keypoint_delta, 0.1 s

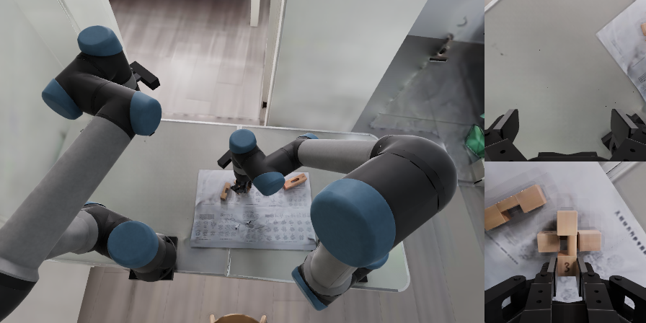R 15 963 416, 5 100 -5, 66 0 75, 18. L -297 687 495, -1 100 0, 75 1 -66, 85. Camera 1008, 0 88 47, 100 0 0

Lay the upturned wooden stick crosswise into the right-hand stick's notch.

R508507494499500524476500497 L500500500503500497497500503
